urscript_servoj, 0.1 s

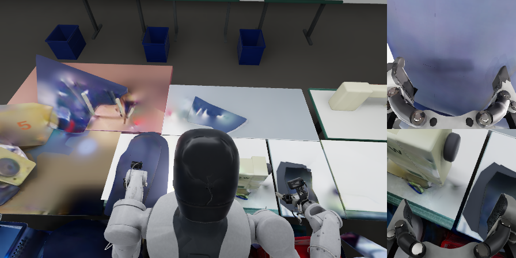R joints -146 -61 148 -121 -34 -43 29, 249 -455 248, 76 29 -58, 37 -93 2, 121. L joints 93 -80 -96 -103 93 -3 -79, 314 397 36, 19 29 -94, 3 -96 -28, 121. Camera -126 8 1301, 57 3 -82, 5 -100 0
servoj([-2.5483, -1.0615, 2.5869, -2.1162, -0.5983, -0.7561, 0.5015]) # right
rq_move(0) # right
servoj([1.6287, -1.3933, -1.6837, -1.7947, 1.6284, -0.0511, -1.3787]) # left
rq_move(0) # left

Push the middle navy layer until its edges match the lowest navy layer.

servoj([1.6282, -1.3943, -1.6823, -1.7821, 1.6303, -0.0490, -1.3664]) # left
